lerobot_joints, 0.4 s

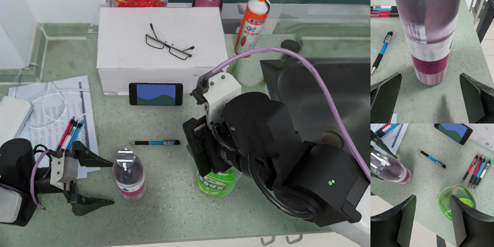R joints 48 70 74 -42 11 8, 248 -77 284, 66 46 -59, 56 -83 -1, 50. L joints -6 104 18 62 78 23, 240 117 70, 7 -99 -8, -100 -7 0, 87. Camera 3 0 805, 47 -8 -88, -4 -100 7
{"right_j1.pos": 47.8, "right_j2.pos": 69.7, "right_j3.pos": 74.5, "right_j4.pos": -41.9, "right_j5.pos": 10.8, "right_j6.pos": 8.3, "right_grip.pos": 57, "left_j1.pos": -6.5, "left_j2.pos": 103.8, "left_j3.pos": 18.4, "left_j4.pos": 62.0, "left_j5.pos": 78.5, "left_j6.pos": 23.3, "left_grip.pos": 100}

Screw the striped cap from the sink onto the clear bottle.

{"right_j1.pos": 47.8, "right_j2.pos": 70.3, "right_j3.pos": 74.6, "right_j4.pos": -42.1, "right_j5.pos": 10.6, "right_j6.pos": 8.4, "right_grip.pos": 59, "left_j1.pos": -6.4, "left_j2.pos": 103.9, "left_j3.pos": 18.4, "left_j4.pos": 62.0, "left_j5.pos": 78.5, "left_j6.pos": 23.3, "left_grip.pos": 100}
